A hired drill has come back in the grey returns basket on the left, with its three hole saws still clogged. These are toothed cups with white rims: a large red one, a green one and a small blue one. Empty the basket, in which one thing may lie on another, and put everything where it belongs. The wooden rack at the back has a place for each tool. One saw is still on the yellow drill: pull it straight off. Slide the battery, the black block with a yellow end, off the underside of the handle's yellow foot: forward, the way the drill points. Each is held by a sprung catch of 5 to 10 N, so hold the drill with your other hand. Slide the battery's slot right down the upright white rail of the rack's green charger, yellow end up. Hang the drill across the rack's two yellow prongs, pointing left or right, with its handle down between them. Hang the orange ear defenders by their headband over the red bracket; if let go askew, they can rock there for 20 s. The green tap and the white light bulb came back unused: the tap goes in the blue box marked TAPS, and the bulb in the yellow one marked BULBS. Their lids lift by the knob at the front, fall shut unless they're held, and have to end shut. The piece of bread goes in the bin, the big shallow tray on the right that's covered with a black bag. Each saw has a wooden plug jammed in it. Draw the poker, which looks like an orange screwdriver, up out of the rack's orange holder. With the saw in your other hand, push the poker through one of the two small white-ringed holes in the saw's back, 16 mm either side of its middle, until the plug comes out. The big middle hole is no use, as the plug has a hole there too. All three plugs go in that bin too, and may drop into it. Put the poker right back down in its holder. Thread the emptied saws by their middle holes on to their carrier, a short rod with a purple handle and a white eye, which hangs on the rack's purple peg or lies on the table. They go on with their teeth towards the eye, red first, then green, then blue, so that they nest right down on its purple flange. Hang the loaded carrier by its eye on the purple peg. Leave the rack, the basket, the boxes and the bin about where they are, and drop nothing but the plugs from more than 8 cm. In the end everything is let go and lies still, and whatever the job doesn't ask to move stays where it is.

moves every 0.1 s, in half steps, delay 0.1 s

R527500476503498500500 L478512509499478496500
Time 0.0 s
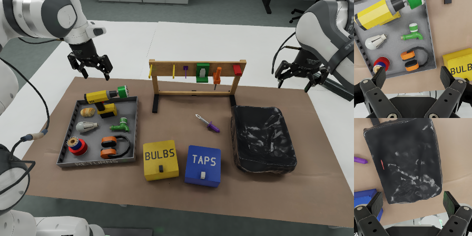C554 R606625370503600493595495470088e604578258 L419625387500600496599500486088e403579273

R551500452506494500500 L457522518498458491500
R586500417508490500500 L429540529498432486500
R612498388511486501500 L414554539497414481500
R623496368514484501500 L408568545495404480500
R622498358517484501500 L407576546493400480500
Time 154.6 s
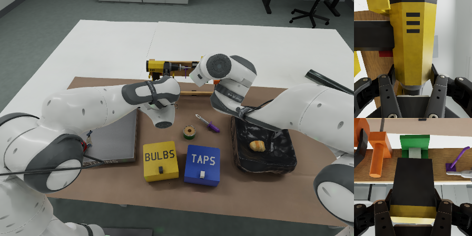C554 R532638426503561579400501503055e592588278 L484648436499498600509400498055e423589293

R496512517 L497508494
R496510514 L496508496
R497506508 L496508496
R498500504 L496508496
L496508496
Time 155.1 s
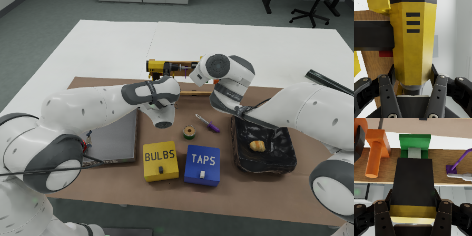C554 R531640429503561579400503501055e592589280 L484648436500498600509400498055e423589292

R500496497 L496508496
R500498494 L497508497
R500500494 L497508497
R500500494 L497508497
R502500496 L497508497
R502500496 L497508497
R503500494 L497508497
R503500494 L497508497
R503500494 L497508497
R503500494 L497508497
R503500494 L497508497
R502500496 L497508497
R503500494 L497508497
R503500494 L497508497
R503502500 L497508497
R504502507 L497508497
R504504513 L497508497
R503504519 L497508497
R500504521 L497508497
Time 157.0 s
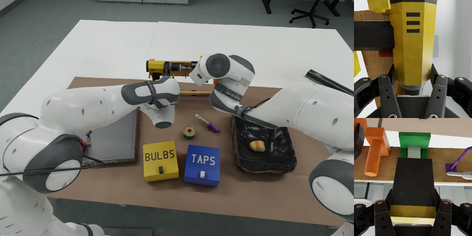C554 R532639429503561579400503501055e592589280 L484648436500498600509400498055e423589292

R500504527 L497508497
R497506532 L497508497
R497506535 L497508497
R495506539 L497508497
R494508541 L497508497
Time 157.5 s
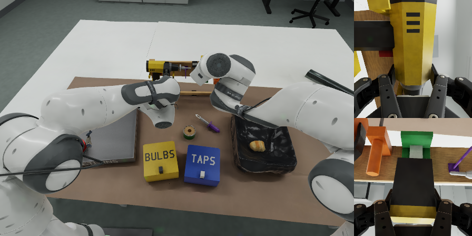C554 R532639430503561579400503502055e592590281 L484648436500498600509400498055e423589292

R494508541 L497508497
R492510539497500500490 L497508497
R492510536 L497508497
R493510534496500501490 L497508497
R490512531493500501490 L497508497
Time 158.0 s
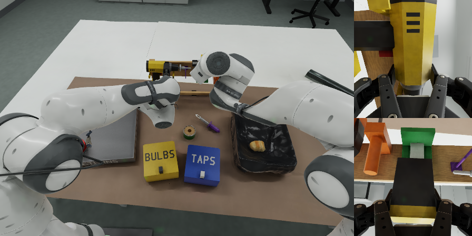C554 R533640433503561579400503502055e591591283 L484648436500498600509400498055e423589292

R490514528491500502490 L497508497
R489516526491500502490 L497508497
R486518523490500504490 L497508497
R488518522488500505490 L497508497
R488520522486498505490 L497508497
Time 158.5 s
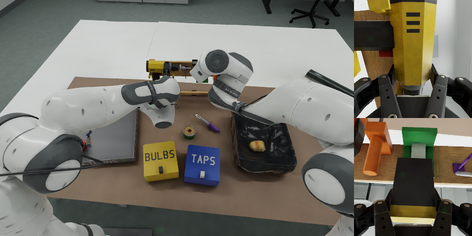C554 R533641434505563578400505502055e591592284 L484648436500498600509400498055e423589292

R489522521486498505490 L497508497
R489524521486498505490 L497508497
R490526519486500505490 L497508497
R492528518487500506490 L497508497
R491532517487500506490 L497508497
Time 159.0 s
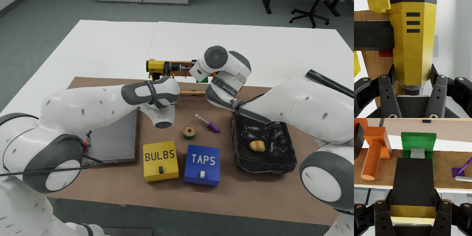C554 R533643434505566575400505502055e591594286 L484648436500498600509400498055e423589292

R492530515488498505490 L497508497
R494532514488498505490 L497508497
R495536512490498504490 L497508497
R495540512491500505490 L497508497
R494546511491500505490 L497508497
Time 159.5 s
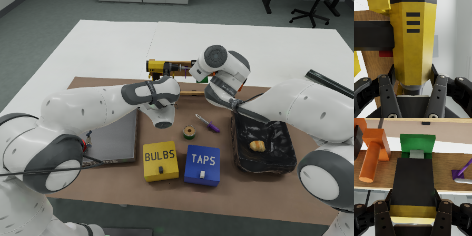C554 R532643434504567574400505501055e591594286 L484648436500498600509400498055e423589292

R494552511491500505490 L497508497
R494554511491500505490 L497508497
R494560511491500505490 L497508497
R494566511491500505490 L497508497
R494570511491500505490 L497508497
R495576510491500505490 L497508497
R494582508491500505490 L497508497
R494586508491500505490 L497508497
R500500500500500500490 L497508497
L497508497
L497508497
L497508497
R499500501 L497508497
L497508497
R496498504500500503490 L497508497
R494498503 L497508497
R494496505 L497508497
R494496505500500506490 L497508497
R494496505 L497508497
R494496505 L497508497
R494496505 L497508497
R494496505 L497508497
R495498507 L497508497
R495502507 L497508497
R498508507 L497508497
R498512507 L497508497
R497514508497500503490 L497508497
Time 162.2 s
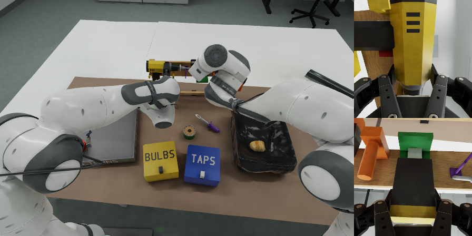C554 R532643435504567574400504501055e591594287 L484648436500498600509400498055e423589292

R498518510 L497508497
R498522510494500503490 L497508497
R498526510493500504490 L497508497
R498528513491500502490 L497508497
R498528513493500501490 L497508497
R498528513494498500490 L497508497
R498534513494498500490 L497508497
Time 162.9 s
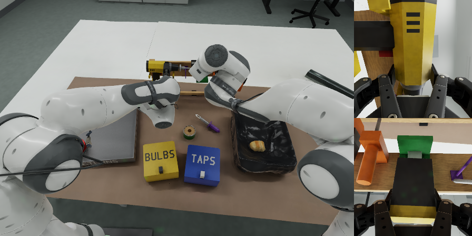C554 R532645435503568573400503502055e591595287 L484648436500498600508400498055e423589292

R498536513494498500490 L497508497
R498542513494498500490 L497508497
R498548513494498500490 L497508497
R498552513494498500490 L497508497
R497558511494498500490 L497508497
R498564510494498500490 L497508497
R498566510494498500490 L497508497
R498572510494498500490 L497508497
R500500500500500500490 L497508497
L497508497
L497508497
L497508497
R499502501 L497508497
L497508497
R497504503 L497508497
R494506503499498499490 L497508497
R493506504 L497508497
R491508505 L497508497
R491508505 L497508497
R491510505 L497508497
R490512504 L497508497
R488512505497498500490 L497508497
R488514505 L497508497
R488514505 L497508497
R487516506 L497508497
R487516506 L497508497
R487516506 L497508497
R487516506 L497508497
R487516506 L496508498
R487516506 L496508498
R487518506 L497508497
R487522506496498498490 L497508497
R488526508 L497508497
R488530508 L497508497
R490534509 L496508498
R490538509 L497508497
R490544509494498500490 L497508497
R491550511494498500490 L497508497
R491552511494498500490 L497508497
R492558510494498500490 L497508497
R492564510494498500490 L496508498
R492566510494498500490 L497508497
R500500500500500500490 L496508498
L496508498
L497508497
L497508497
L496508498
R501500501497500500490 L496508498
L496508498
R501498501494500500490 L497508497
R501498504493500498490 L496508498
R501496504493500498490 L496508498
R501496504493498498490 L496508498
R501496504493498498490 L496508498
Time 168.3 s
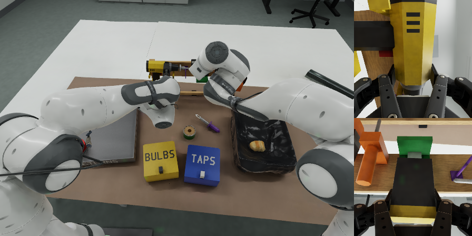C554 R532645435503570571400501502055e591595288 L484648436500498600508400498055e423589292

R501496504494498497490 L496508498
R503496503494498497490 L496508498
R503496503 L496508498
R503496503 L496508498
R504496502 L496508498
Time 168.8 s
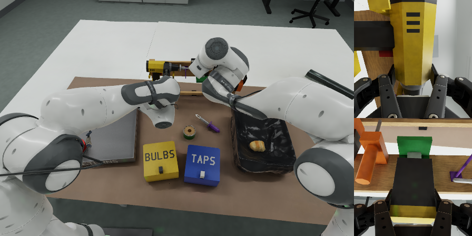C554 R532644436503572569400503501055e590596289 L484648436500498600508400498055e423589292

R504498502 L496508498
R504500502 L496508498
R504504502 L496508498
R503508500 L496508498
R503510500 L496508498
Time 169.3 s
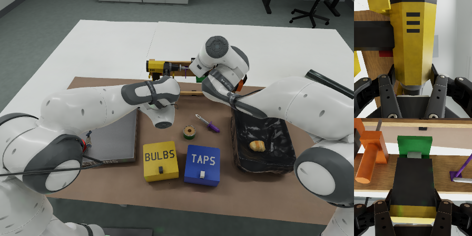C554 R532644436503572569400503501055e591596289 L484648436500498600508400498055e423589292

R504514502 L496508498
R503516500 L496508498
R503516500 L496508498
R503516500 L496508498
R501518499 L496508498
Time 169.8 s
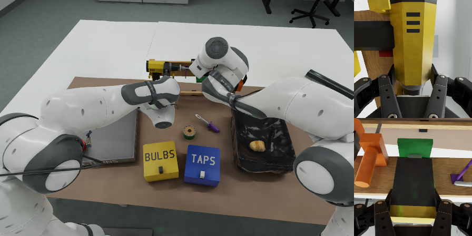C554 R532646436503573568400503501055e591597290 L484648436500498600508400498055e423589292

R501520499 L496508498
R501518499 L496508498
R501518499 L496508498
R501520499 L496508498
R503518497 L496508498
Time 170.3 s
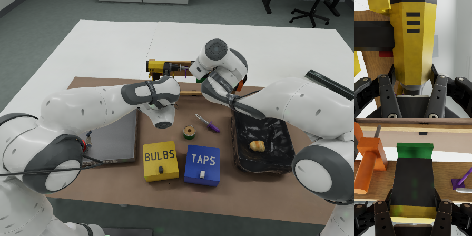C554 R532649436503574567400503501055e591598291 L484648436500498600508400498055e423589292

R503520497 L496508498
R503522497 L496508498
R504520496 L496508498
R504520496506502500490 L496508498
R504522496507502499490 L496508498
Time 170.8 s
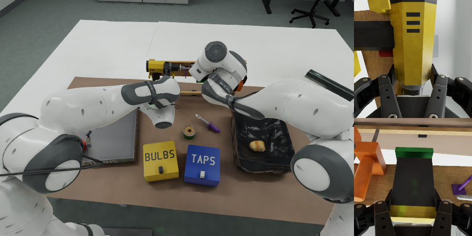C554 R531652436502575567400502500055e591598291 L484648436500498600508400498055e423589292

R504520496507502499490 L496508498
R503520494507502499490 L496508498
R503520494507504499490 L496508498
R503518494507504499490 L496508498
R503516494507504499490 L496508498
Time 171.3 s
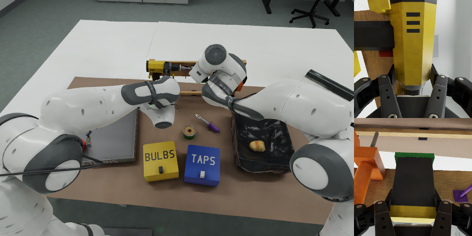C554 R532655436502575566400503500055e591599292 L484648436500498600508400498055e423589292

R503516494507502499490 L496508498
R503516494507502499490 L496508498
R502516493507502499490 L496508498
R502516493507502499490 L496508498
R503516494507502499490 L496508498
R503516494507502499490 L496508498
R503516494507502499490 L496508498
R503516494507502499490 L496508498
R503516494507502499490 L496508498
R500508497503502500490 L496508498499500501527
R500498500500500500490 L496508498499500501527
L496508498499500501527
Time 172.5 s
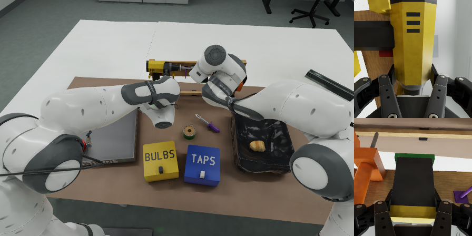C554 R532655436502575567400503500055e591599292 L485648436500499600508400499062e423589292

L496502501501498501520
L497486506503498500507
L497480508
R500500500500500500523 L498480489
R500500500500500500523 L499484469
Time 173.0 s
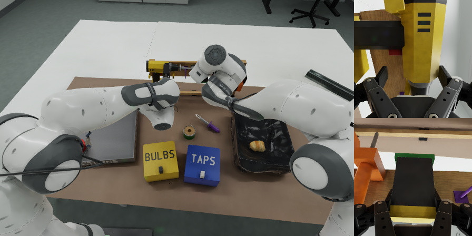C554 R532655436502575566400503500055e591599292 L484650435500500600508400500082e422588291

R500500500500500500523 L500490438
R500500500500500500519 L499496409
R500506497499500499507 L499498382
R500512494 L497496368
R498498483 L479496366499490496506
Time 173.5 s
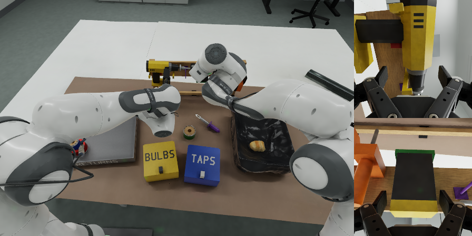C554 R532654437502574567400503500078e591599292 L485650422500500600509400500082e420585284

R499482472 L461496371493482490506
R498456450 L422496395483462478505
R501432429 L390496419472446469500
R510420418497508503464 L370496437464434463500
R520420412494514508464 L364498445458428460500
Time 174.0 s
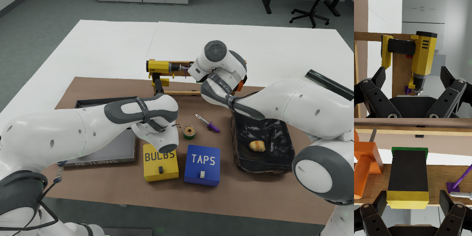C554 R529647433500575567400501500078e591596289 L471652404475516595488402514088e415580271

R534432427487534528464 L374506444457426458500
R544444447479552546478 L386512442457426458500
R548458467477566558493 L404520438457428458500
R548464484475572565500 L419526433456428457500
R543468494475574568500 L440534427454428455500
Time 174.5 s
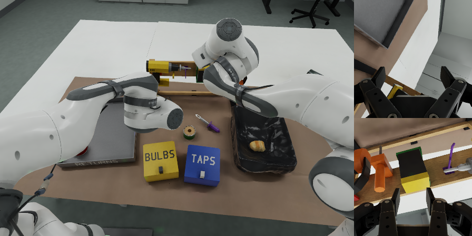C554 R535635424496582557408475529042e593590282 L447655390443553562448418522088e410578265

R540470499475576568500 L459538424456428454500
R537476502474576569500 L490544423456428454500
R532482503472576568500 L512550424457428455500
R532492506471576569500 L546562432456428454500
R534500507471576569500 L571572441457424452500
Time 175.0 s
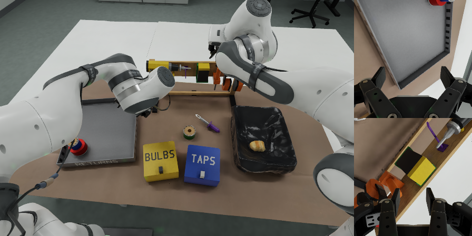C554 R542631424481587546448451570042e597590282 L442663371447584514416446507088e410578268

R535510509471578569500 L601580457457424452500
R535518509471578569500 L618584469459422454500
R535526509472578568500 L632584486460424453500
R537536505472578568500 L639584496460424450500
R538548501472580568500 L640580512460424447500
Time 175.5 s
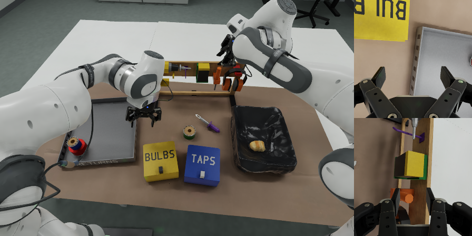C554 R547632427461582543508456590042e601590283 L462677360484594471407476471088e414582279

R543552494470580568500 L640580527463422444500
R546554488470578565500 L631576544466422444500
R546554483470576562500 L623576553466424444500
R541546477473566551500 L609574564468424443500
R535540474477556540500 L598576570468422443500
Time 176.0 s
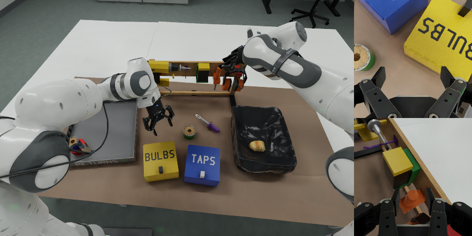C554 R554642431447569549559487580042e604590282 L487689365540581456428498430088e416588292

R524524473483538523500 L585574577469424442500
R518512473489524512500 L575572578473430443500
R513502475494516505500 L560562567480444451500
R513500475494514503500 L549554558485454460500
R512500478496512501500 L533536540493472474500
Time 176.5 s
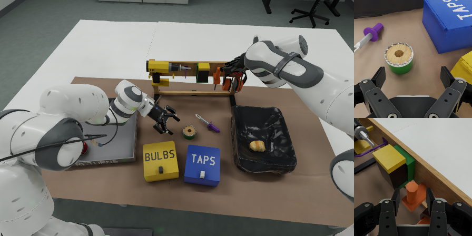C554 R555645430446567552568498573042e605589280 L499700377581552472468499405088e416594302

R512502478496512501500 L521522524498486486500
R511504479497508500500 L513512515502496493500
R508506482497506500500 L511506512506498495500
R503506489 L511506512504500496500
R502506496 L511506509504500496500e492510512
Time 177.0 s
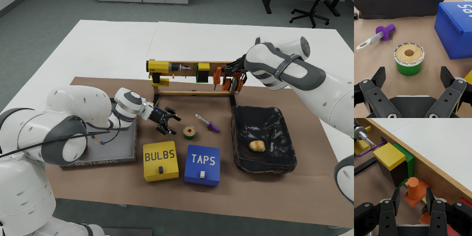C554 R557645427449567554572499569042e604587278 L501702379584548476473498404088e416596306

L510508508
R500500506 L507508507
R498498507 L503510506
R498498507 L503508506
R497498506 L503504506
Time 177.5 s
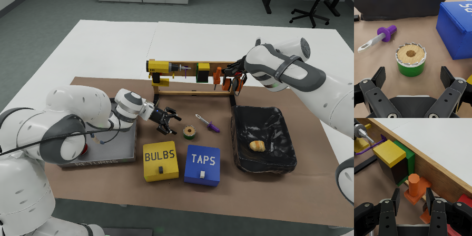C554 R557645426449567553572500569042e604586277 L502703379585547477473500404088e415597307

R497498506 L504500504
R497498506 L503498503
R498498507
R498498507
R498498507
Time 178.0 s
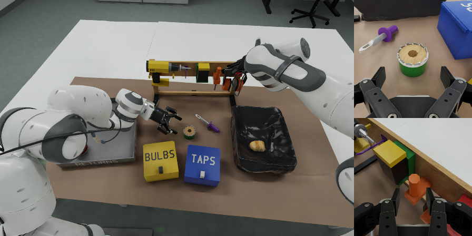C554 R557645427449567554572500569042e604586277 L502702380585547477473501404088e415597307

R498498507
R498500507
R498502504
R498502504
R497502503
hold
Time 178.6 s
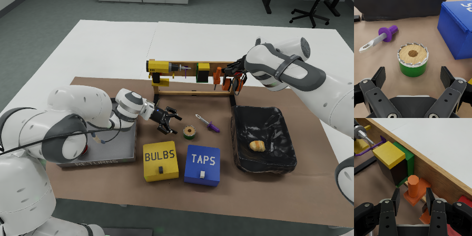C554 R557645427449567554572500569042e604587277 L502702380585547477473501404088e415597307

hold
hold
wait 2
R491514508 L519510491
R481526517500498497500 L539522486
R470540530 L563536481
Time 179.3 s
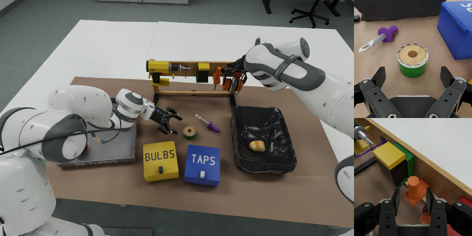C554 R556646428448567553572500569042e604588279 L504703379585547476473501404088e416598308

R464548541 L580546479
R468548542 L582546483
R475542541 L576540488
R484530533 L557530497
R492520526 L541520504
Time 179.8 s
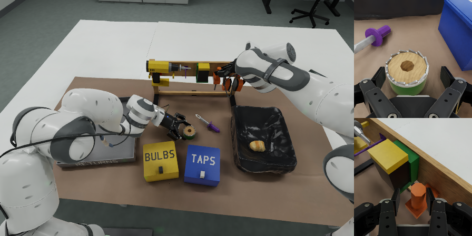C554 R549654433447567552570500571042e604592285 L516710374584548475472499404088e420601310

R498508518499504496500 L525512507
R501502513500504494500 L517506509
R502500509500504494500 L512502511
R504502504499504496500 L511500509
R504504504499504496500 L511502509
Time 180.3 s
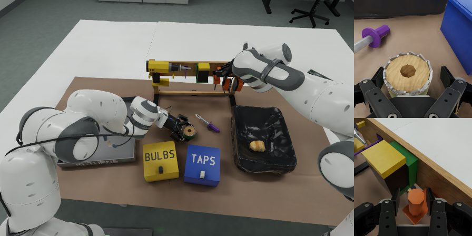C554 R548655435447566552570500571042e603594288 L518712374584547475472499404088e421603311

R504504504499504496500 L510502508
R503502503 L510504505
L507504505
L503504503
hold
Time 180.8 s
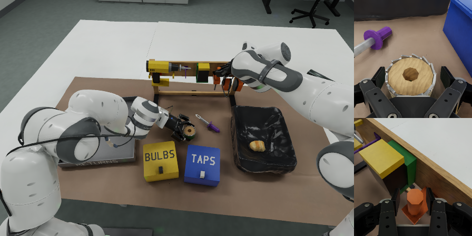C554 R549655435449568553571499570042e603594288 L520712375585547476473500404088e422603311

hold
hold
hold
hold
hold
R500502500500500500460 L499498499500500500460
